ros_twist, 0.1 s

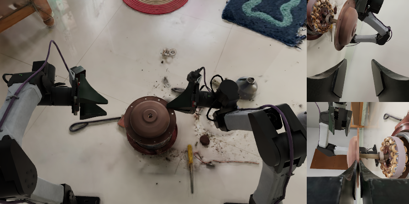R 325 -22 159, 8 100 2, 3 2 -100, 4. L 272 187 238, 16 -95 -28, 22 -24 95, 52. Camera -30 12 850, 46 3 -88, 4 -100 -1

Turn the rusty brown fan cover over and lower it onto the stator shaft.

right_twist: {linear: {x: 0.000, y: 0.000, z: 0.000}, angular: {x: 0.00, y: 0.00, z: 0.00}}
right_gripper: {position: 0.000}
left_twist: {linear: {x: 0.000, y: 0.000, z: 0.000}, angular: {x: 0.00, y: 0.00, z: 0.00}}
left_gripper: {position: 0.052}
